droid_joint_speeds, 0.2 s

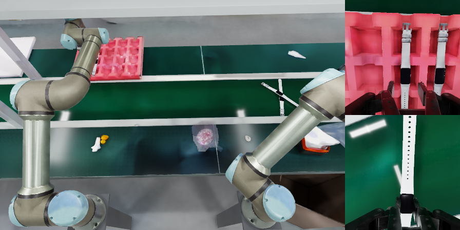R joints 39 -44 71 -130 -83 -30, 638 -899 61, 23 -8 -97, 33 94 0, 23. L joints 89 -29 36 -105 -90 -2, 900 486 95, 14 1 -99, -2 100 1, 45. Camera -99 -4 1026, 51 0 -86, -2 -100 -1

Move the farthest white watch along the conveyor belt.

[0.00, 0.00, -0.01, 0.01, 0.00, 0.00, 1.00, 0.00, 0.00, 0.00, 0.00, 0.00, 0.00, 0.48]
